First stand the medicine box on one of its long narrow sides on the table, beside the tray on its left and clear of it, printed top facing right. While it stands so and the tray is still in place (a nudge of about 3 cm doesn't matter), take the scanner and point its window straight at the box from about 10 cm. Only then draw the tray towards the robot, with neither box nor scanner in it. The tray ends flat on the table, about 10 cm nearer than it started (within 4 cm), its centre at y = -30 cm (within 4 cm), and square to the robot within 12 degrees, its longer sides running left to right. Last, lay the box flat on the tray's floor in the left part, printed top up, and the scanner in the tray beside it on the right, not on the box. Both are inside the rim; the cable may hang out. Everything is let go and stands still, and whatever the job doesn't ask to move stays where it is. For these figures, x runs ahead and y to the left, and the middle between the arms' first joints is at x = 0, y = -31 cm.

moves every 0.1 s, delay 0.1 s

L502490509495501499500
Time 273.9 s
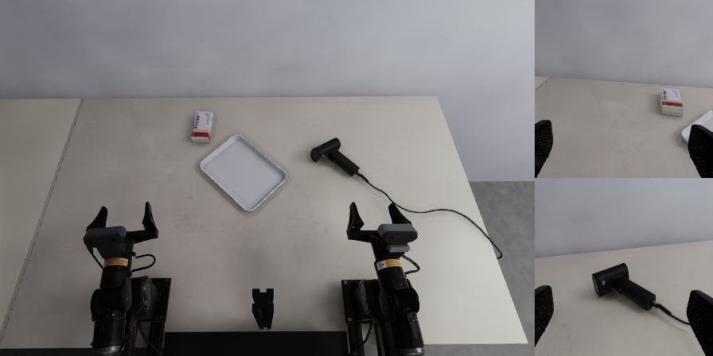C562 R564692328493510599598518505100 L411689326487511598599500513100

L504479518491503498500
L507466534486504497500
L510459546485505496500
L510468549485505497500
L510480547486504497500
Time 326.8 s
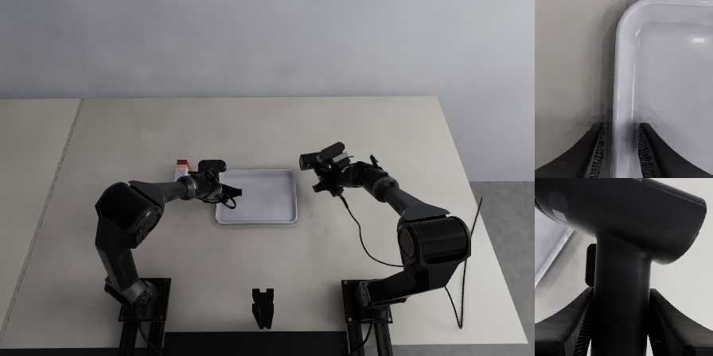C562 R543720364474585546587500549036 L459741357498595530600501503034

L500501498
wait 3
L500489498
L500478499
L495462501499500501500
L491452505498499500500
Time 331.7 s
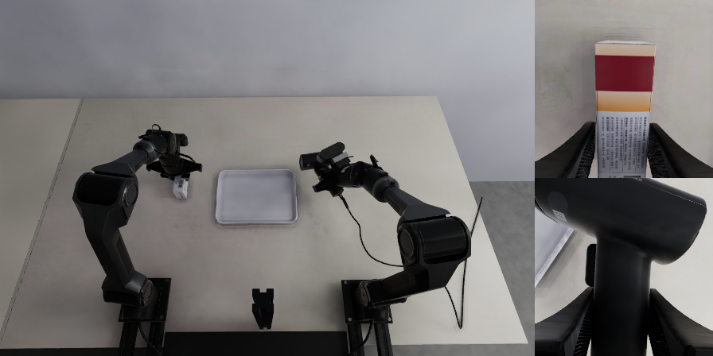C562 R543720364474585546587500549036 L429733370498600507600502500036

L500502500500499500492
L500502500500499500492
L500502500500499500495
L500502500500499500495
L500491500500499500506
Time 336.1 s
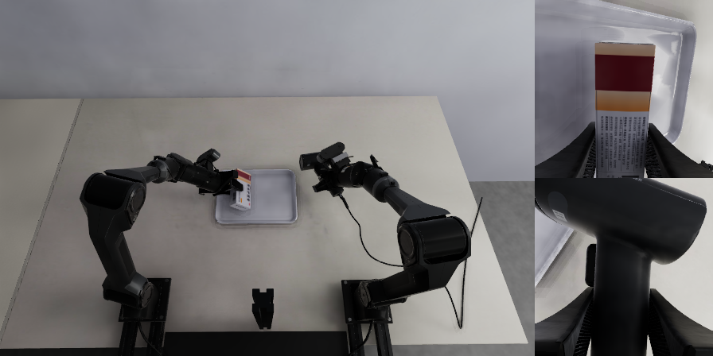C562 R543720364474585546587500549036 L476729358568573509573432503031

L502511497
L502507496
L502506496
L502505495499501500540
L501505495499501500540
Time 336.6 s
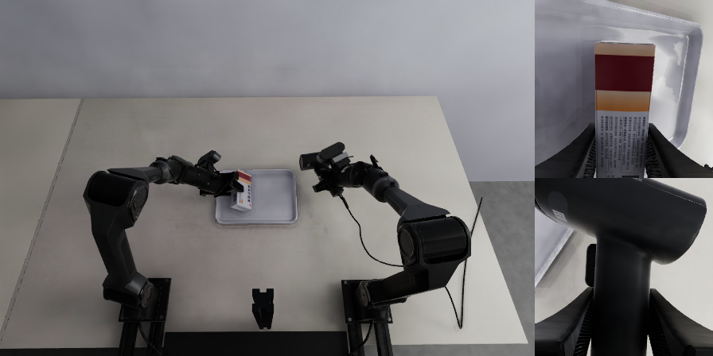C562 R543720364474585546587500549036 L476731358568573509573432503031

L501505496499501500540
L501505496499501500531
L501505496499501500518
L501505496499501500507
L501504496
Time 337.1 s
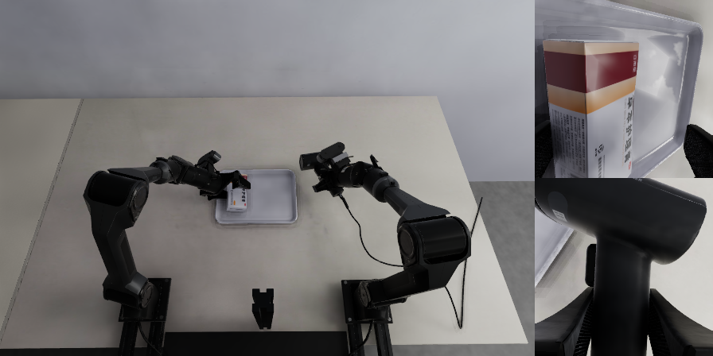C562 R543720364474585546587500549036 L476732358568573509573432503094

L501503496
L502502496
L497499497
L493497497
L486487498
L480478497
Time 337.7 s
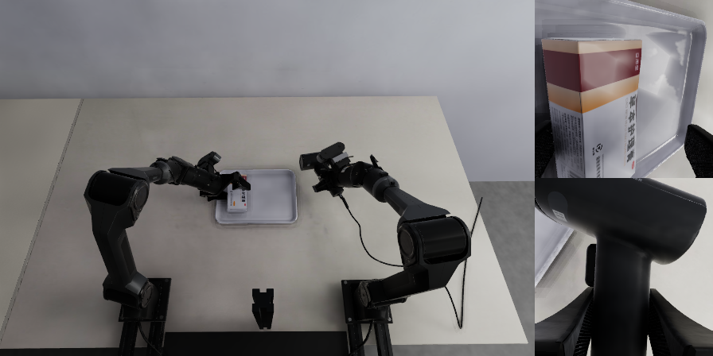C562 R543720364474585546587500549036 L476732357568573508573432503095

R489501497500502500490 L474469498501501502500
R477502494500504500490 L470465499501502504500
R478502494500503500490 L477473499501502504500
R473502492501504499490 L477478501502503508500
R467503491501505499490 L476481503503503511500
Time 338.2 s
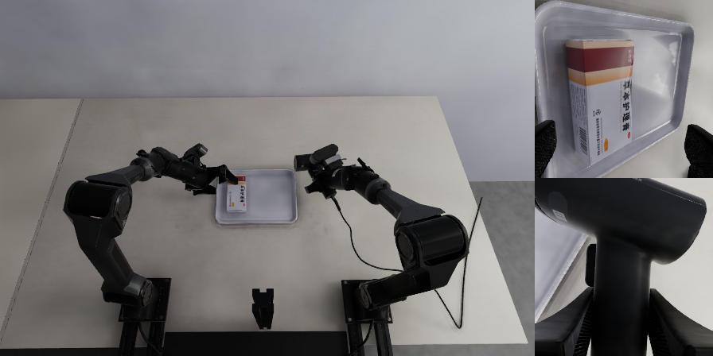C562 R538721362475585547589501545036 L466722357565575508575434501095

R463503491501506499490 L475481505504503512500
R461504490501506499490 L473483506504503513500
R460506491500507499490 L472484506505503514500
R460505492500507500490 L472485506505503515500
R471504495500505499490 L479488505504502511500
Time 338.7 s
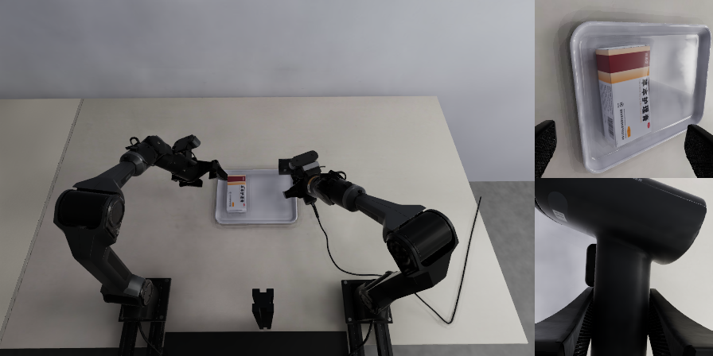C562 R522721358480584550593500537036 L457716359553584509585447494095

R477505495500504498490 L481490505503502510500
R481505495500503497490 L483490504503502509500
R483505495500504497490 L484490504503501508500
R484504496500503497490 L485490504503501507500
R488504497500502497490 L487491504503501506500
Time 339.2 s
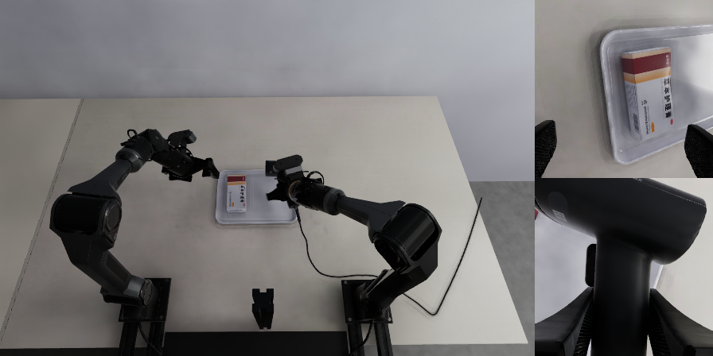C562 R512722355483584551595501530036 L451714361542590511590459489095

R491504498500501497490 L489492504502500505500
R493504498500501497490 L490493504502500505500
R493504499500501497490 L491493503502500504500
R493504499500501497490 L491492503503500504500
R493504499500501496490 L491492503503500504500
